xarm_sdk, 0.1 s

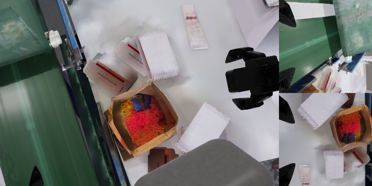R 353 -223 231, 26 28 -92, 96 -3 26, 92. L 265 351 212, 79 -18 -58, -23 -97 -1, 92. Camera 135 65 1099, 26 -6 -96, -22 -98 0
right.set_servo_cartesian([353.3, -223.0, 231.0, 164.0, -16.2, 92.8])
right.set_gripper_position(850)
left.set_servo_cartesian([265.4, 351.1, 211.7, -178.8, -54.3, -14.5])
left.set_gripper_position(850)

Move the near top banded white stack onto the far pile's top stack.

right.set_servo_cartesian([334.6, -206.4, 230.3, 166.1, -10.9, 101.3])
